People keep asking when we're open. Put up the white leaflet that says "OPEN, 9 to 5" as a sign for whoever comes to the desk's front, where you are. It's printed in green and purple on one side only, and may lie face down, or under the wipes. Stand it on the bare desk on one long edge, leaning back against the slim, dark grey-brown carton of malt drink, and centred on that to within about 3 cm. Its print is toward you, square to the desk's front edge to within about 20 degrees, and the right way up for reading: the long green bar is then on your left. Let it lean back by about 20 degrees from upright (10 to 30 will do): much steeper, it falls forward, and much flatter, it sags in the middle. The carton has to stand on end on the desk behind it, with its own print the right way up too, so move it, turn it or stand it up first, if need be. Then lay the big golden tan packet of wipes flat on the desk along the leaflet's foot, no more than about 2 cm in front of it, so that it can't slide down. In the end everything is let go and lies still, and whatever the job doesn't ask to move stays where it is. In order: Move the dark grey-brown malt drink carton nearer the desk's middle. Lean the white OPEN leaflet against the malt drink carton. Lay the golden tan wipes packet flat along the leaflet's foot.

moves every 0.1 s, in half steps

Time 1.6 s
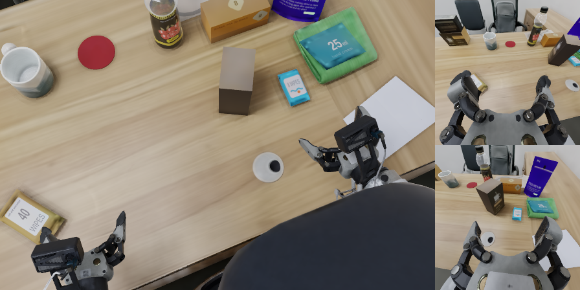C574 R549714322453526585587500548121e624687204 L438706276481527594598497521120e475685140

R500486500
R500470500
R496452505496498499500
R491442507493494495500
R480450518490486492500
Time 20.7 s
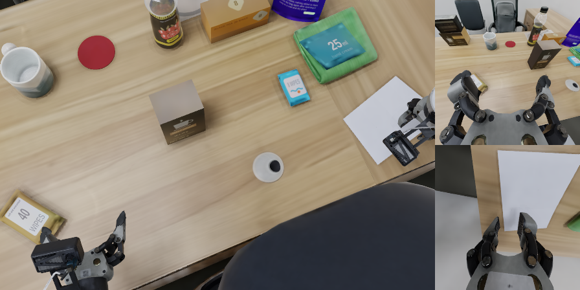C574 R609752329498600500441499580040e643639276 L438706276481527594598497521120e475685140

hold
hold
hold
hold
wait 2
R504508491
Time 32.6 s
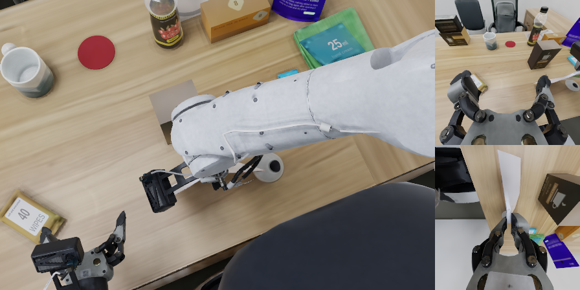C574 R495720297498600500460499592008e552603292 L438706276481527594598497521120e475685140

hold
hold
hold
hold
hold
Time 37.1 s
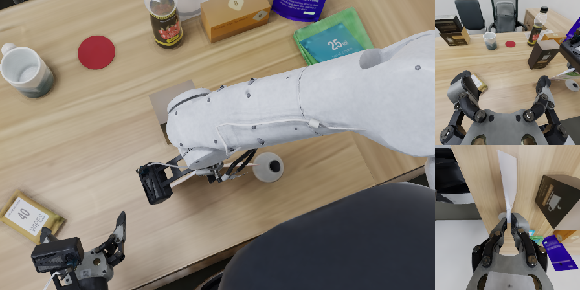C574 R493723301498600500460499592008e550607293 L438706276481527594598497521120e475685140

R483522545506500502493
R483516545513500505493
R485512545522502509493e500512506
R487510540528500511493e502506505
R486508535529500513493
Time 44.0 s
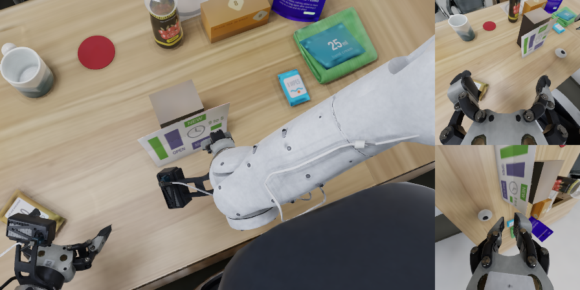C574 R500716309482588545469452582019e559601294 L433713277521549585598494479120e445684146

R573482505493510497500 L481510504488520504500
R548488504494508498500e548492510 L487508501492512503500
R547490505494508498500e551496511 L487506501494514504500
R557490507492508499500 L489512500490518503500
R575490512490510498500 L481512504488520504500
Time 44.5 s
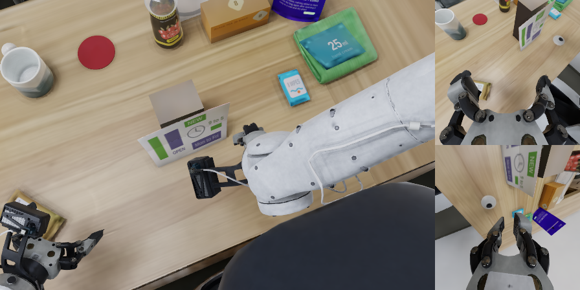C574 R515713310488591540474458587019e573598296 L430716277532556576594494465120e434681151

R548492510494506500500 L490508505492514503500
R546494514496508500500 L488508504492514503500
R557496518494508500500 L489512500490518505500
R572498524491510496500 L482512502489520506500
R547498518494508498500e553508501 L489508502494514504500e459468518
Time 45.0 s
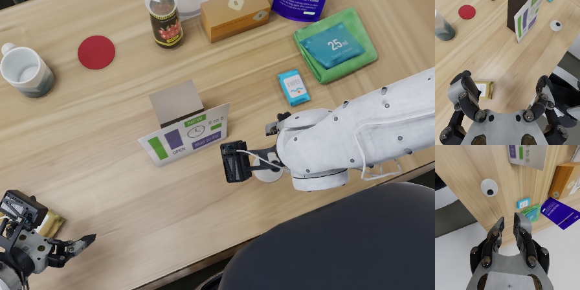C574 R529712314492593535480464591019e588596295 L428718277541563566588494452120e424677158

R546498520496508500500e558512501 L489508502494512504500e456464519
R557502518492508499500 L489512500489518506500
R572502524490512498500 L484512502489522506500
R548498519496508500500 L488506504493514506500
R548498521496508500500 L486508503493512506500e469470524
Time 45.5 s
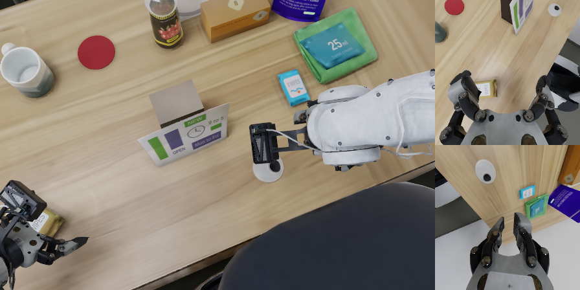C574 R543712318495595529486470594019e602598293 L426721277546569555580494441120e415671164

R559500521492508499500 L489510500493518506500e466466532
R571500527492512499500e574520481 L482512502490520509500
R548498521496508500500e554518489 L489508502493512506500
R546500520493510502500 L488504504495514507500
R560498523492510499500 L487510501493520508500e470462540
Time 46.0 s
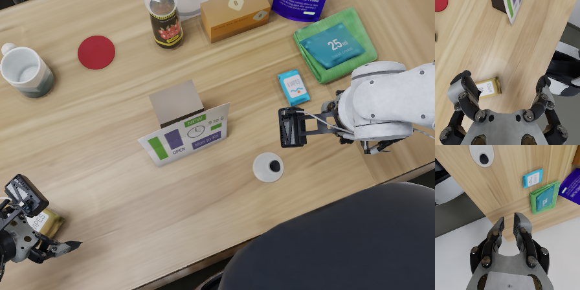C574 R557713322497597522492478597019e614601290 L423723277550575543570494429120e409665172

R566498528494512500500 L484510507493522508500e453426548
R553498523496510500500 L474516501488526515500
R544500519496508500500 L470518499486530518500
R525500514e523514492 L467520498488536521500e465366602
R510500508e514512497 L455522495486542525500e477360620
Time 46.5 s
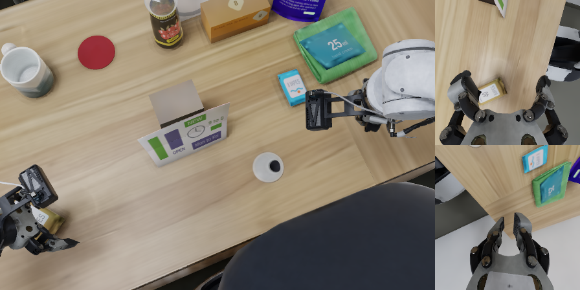C574 R567712326499598518498482598019e622603286 L424727279552580529556494417120e401648186

L439522491486546531500e488360630
L427522489484552535500e501368636
L411520485486554542500e510382628
L403514486487554544500e518404614
L409510491490550541500e522430592
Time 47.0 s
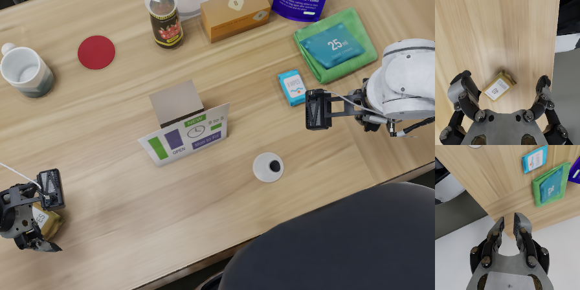C574 R567712326499598518498482598019e623604286 L415733277541591506524495403120e401632207

L439508502495538530500
L471516502497534520500
L478518502499534519500
L477516504502532518500e520478542
L477514504502532518500e520474542
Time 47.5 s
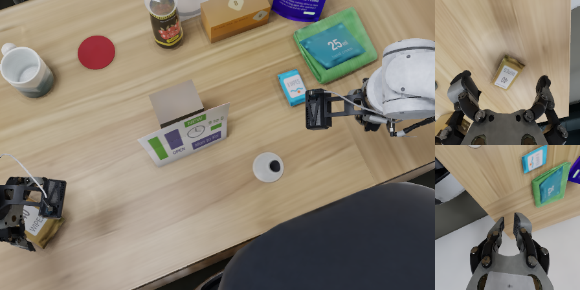C574 R567712326499598518498482598019e623604286 L408737278525597496497497400120e405627218

L470512501502534522493
L473514503503534520493
L478514502504534517491
L482512502506528513494
L487508499503520510500
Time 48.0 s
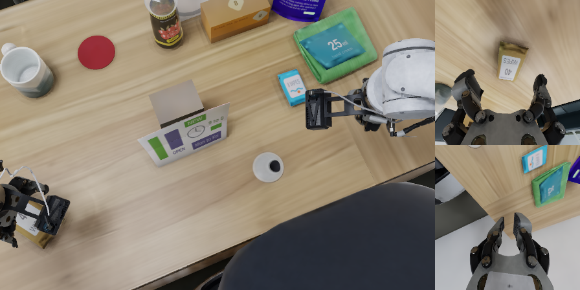C574 R567712326499598518498482598019e623604286 L400741278506600495468498405110e408624223

L489508500503518510495e508488512
L490508503505518508500e508488512
L487506501505518510500
L489504500502514507500
L493504502502512505500
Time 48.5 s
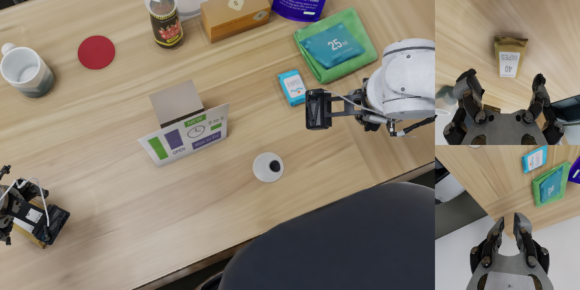C574 R567712326499598518498482598019e623604286 L397742279499600498455498411106e409622225

L493504502502512505500
L496502499501506503500
hold
hold
hold
L496512500
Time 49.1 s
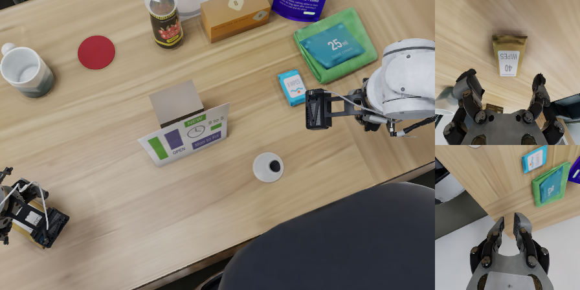C574 R567712326499598518498482598019e623604286 L397743279497600499451498413106e409623225

L494524500500502500500
L492540499
L494546500500504500500
L496542499
L499534497
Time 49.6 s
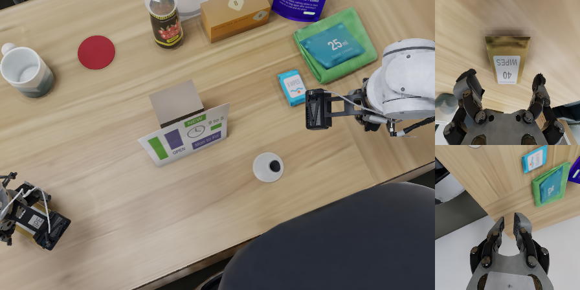C574 R567712326499598518498482598019e623604286 L395752279497600500450498414106e410629227

L499526502
L500522500
L500518500
L500518500
L501510503
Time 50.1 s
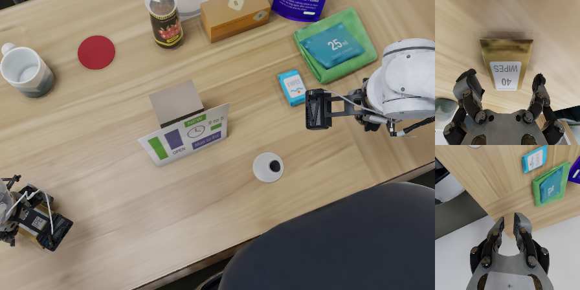C574 R567712326499598518498482598019e623604286 L394756279497600499450498414106e411632229

L501510503
L501512503
L504514501
L502508501500500500493
L501504503500500500493
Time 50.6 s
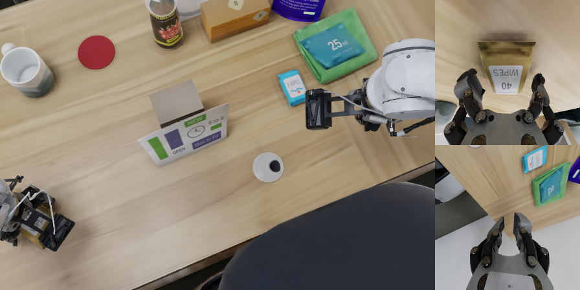C574 R567712326499598518498482598019e623604286 L395759279497600499450498414102e411634230

L501502503500500500486
L502502501500500500486
L502500501500500500486
L502500501500500500486
L502500501500500500486
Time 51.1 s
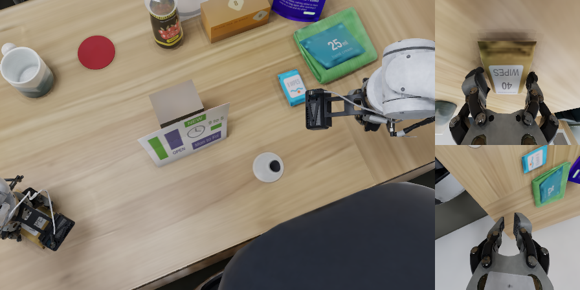C574 R567712326499598518498482598019e623604286 L394759279497600499450498414079e412634230

L502500501500500500486
L502500501500500500486
L502500501500500500486
L502500501500500500486
L502500501500500500486
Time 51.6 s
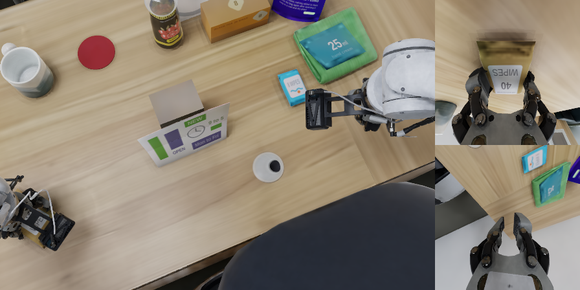C574 R567712326499598518498482598019e623604286 L394759279497600499450498414070e412634230

L502500501500500500493
L502500501500502500493
L500500500500500500493
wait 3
L503492499
L509482499500498500490
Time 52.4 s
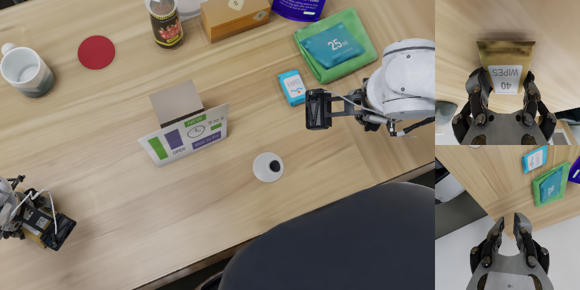C574 R567712326499598518498482598019e623604286 L396758279497600499450498414070e411633230

L532470502500490500490
L550464504502482501490
L545472507503488499490
L549484506501488498490
L558492505500480500490
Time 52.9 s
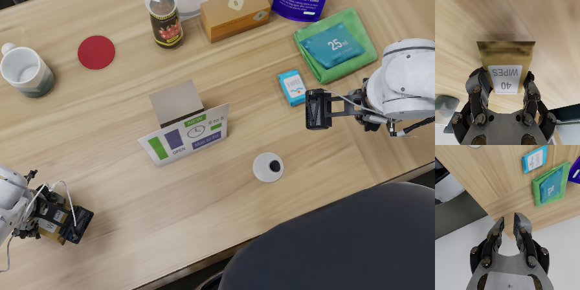C574 R567712326499598518498482598019e623604286 L407753279497600499462498407070e410629227

L576492508501480498490
L548494504501488498490
L548498504500488500490
L556500505499482502490
L580500505501480498490
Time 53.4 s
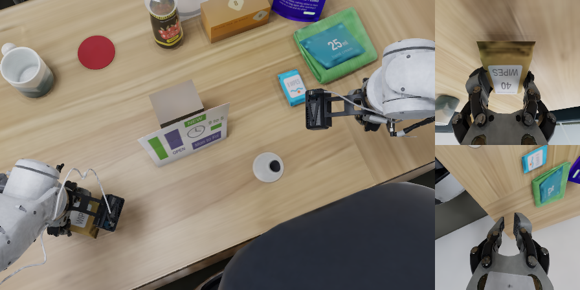C574 R567712326499598518498482598019e623604286 L422752281497600499478498403069e411630228

L552500503501488498490
L551500502500488500490e515492523
L560500506500482500490e521492529
L574498507500484500490
L545500507499490502490
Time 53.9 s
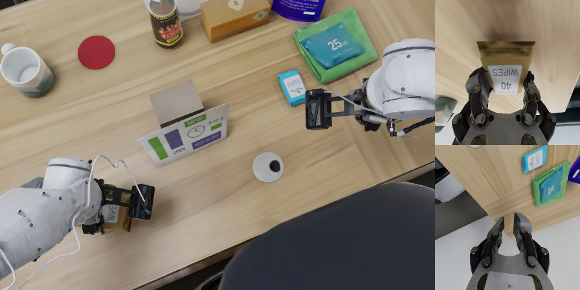C574 R567712326499598518498482598019e623604286 L437752282498600498492498400069e414630233

L549500506500488500490
L559500508502482501490
L576500510500480500490
L549500506500488500490
L546500514500488500490
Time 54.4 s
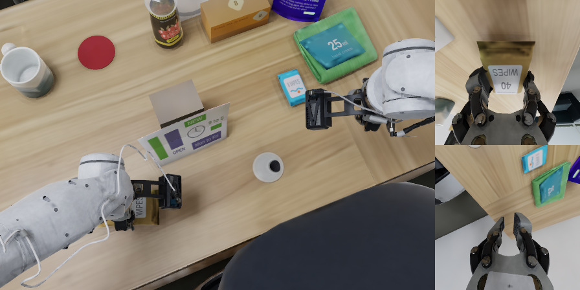C574 R567712326499598518498482598019e623604286 L450752284498600498507498400069e418632238

L555502519500482500490
L573500526500482500490
L545500517500488500490
L543500521502488501490e516524513
L552502527502480501490e523532518
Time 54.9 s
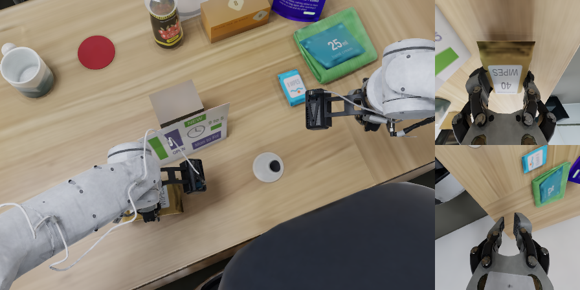C574 R567712326499598518498482598019e623604286 L461752288497600498520498402069e424635243

L576502531501480498490
L547502523500488500490
L543502523500488500490
L550504526500484500490
L564502529502486501490
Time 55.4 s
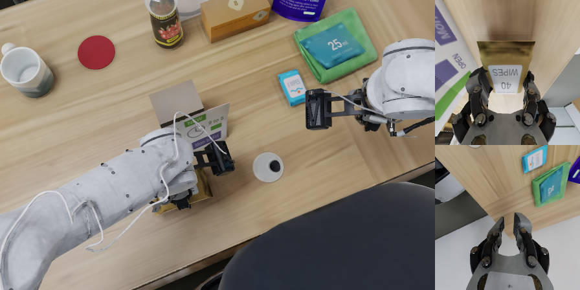C574 R567712326499598518498482598019e623604286 L478752294499600497535498406069e433641250

L540502518502492501490
L530504516500496500490e519522507
L528506515e521524506
L535506516501496498490
L525506512
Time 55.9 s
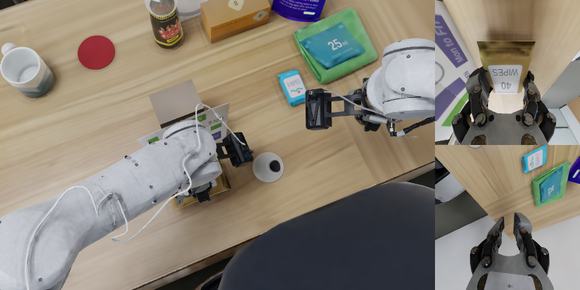C574 R567712326499598518498482598019e623604286 L487754298499600498538498408069e439645252

L517504511
L513502510
L512502509
L512504507
L512504507
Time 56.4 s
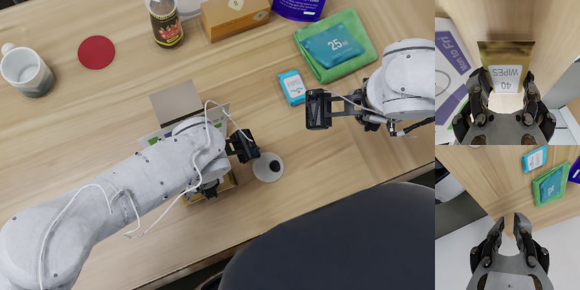C574 R567712326499598518498482598019e623604286 L491754300499600498539498408069e443647254

L512504507
L507502505
hold
hold
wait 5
L496502511
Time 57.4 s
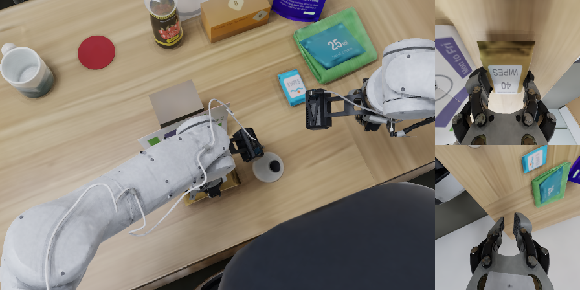C574 R567712326499598518498482598019e623604286 L492755301499600498539498408069e444648254

L490506520
L489508522
L493510517
L494510515
L493510512
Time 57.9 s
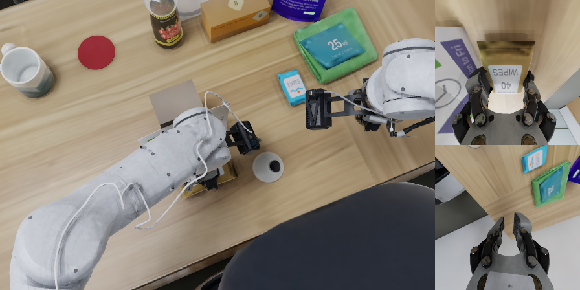C574 R567712326499598518498482598019e623604286 L490757305499600498539498408069e447649255

L494508510
L495510507
L497514507
L497510503
L497504501
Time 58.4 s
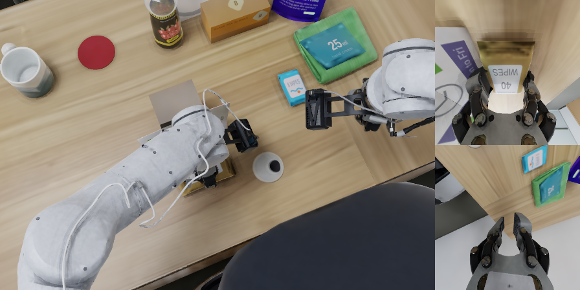C574 R567712326499598518498482598019e623604286 L489759306499600498539498408069e448651255

L498500499499500502514
L498500499499500502511
L500500500500500500508
hold
hold
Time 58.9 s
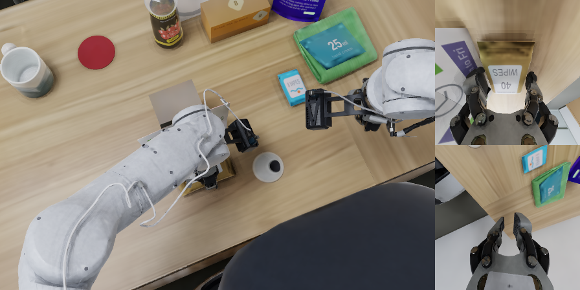C574 R567712326499598518498482598019e623604286 L490759306499600497539498408079e449651255

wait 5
L498492499
L498484499
L498466495
L500450494
L496436481
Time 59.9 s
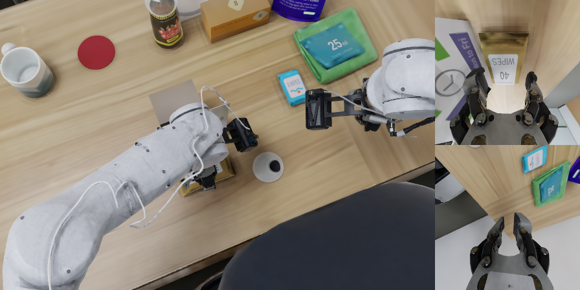C574 R567712326499598518498482598019e623604286 L489751305499600497539498408079e444646254

L494430472
L488426454
L485424445e435460468
L484430440e436466465
L489436444
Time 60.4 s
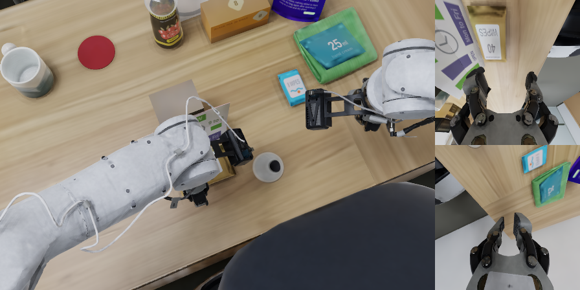C574 R567712326499598518498482598019e623604286 L485734292498600497540498408079e431636249

L494452459
L495466474
L498484489
L499494497
hold
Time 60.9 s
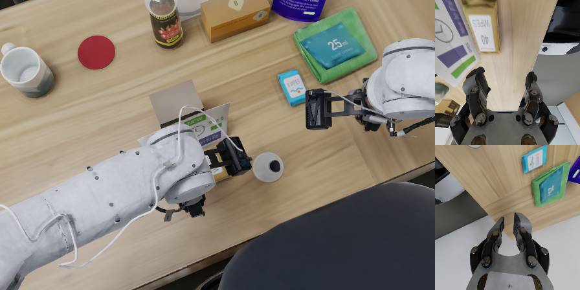C574 R567712326499598518498482598019e623604286 L484729288499600497539498408079e426632245

hold
hold
hold
hold
hold
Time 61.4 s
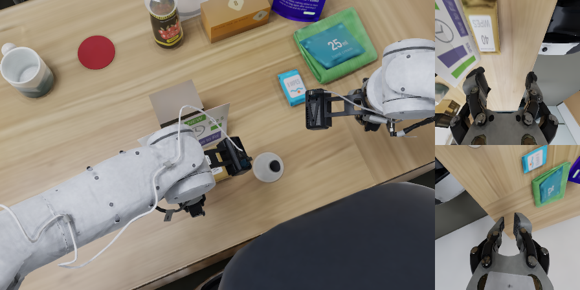C574 R567712326499598518498482598019e623604286 L484729288499600497539498408079e426632245

hold
hold
hold
hold
hold
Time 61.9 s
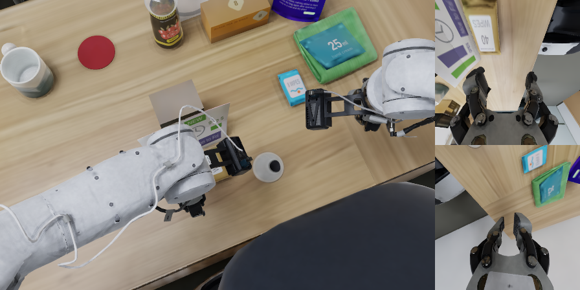C574 R567712326499598518498482598019e623604286 L484729288499600497539498408079e426632245

done
